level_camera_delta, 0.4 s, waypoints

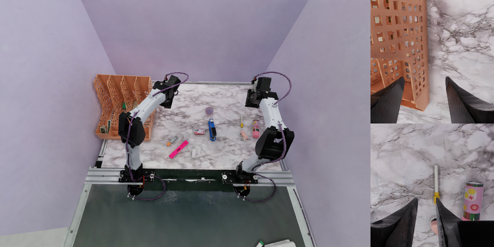R 410 757 581, 11 79 61, 98 -1 -18, 22. L -139 767 579, -30 81 51, 92 38 -5, 51. Camera 939, 2 86 50, 100 -2 0

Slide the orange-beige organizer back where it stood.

R500500500500500500499 L501500499500500500501
